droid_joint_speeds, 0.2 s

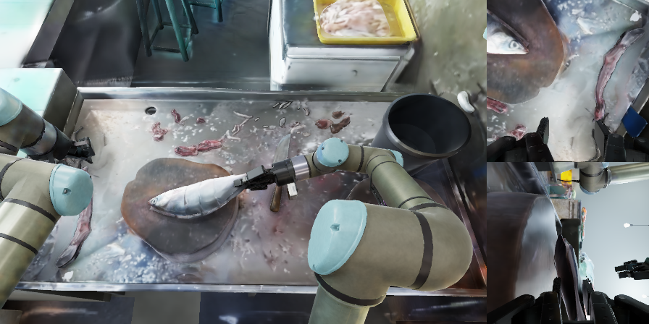R joints 84 -49 89 -56 -24 -75, 530 9 172, -31 94 -10, -3 10 99, 27. L joints 83 -98 108 -111 -84 -31, 489 421 336, 19 8 -98, -42 91 0, 54. Camera 165 -36 1015, 47 4 -88, 8 -100 0

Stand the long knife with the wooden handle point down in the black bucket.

[0.02, -0.11, -0.02, 0.13, 0.02, 0.03, 1.00, 0.00, 0.00, 0.00, 0.00, 0.00, 0.00, 0.38]
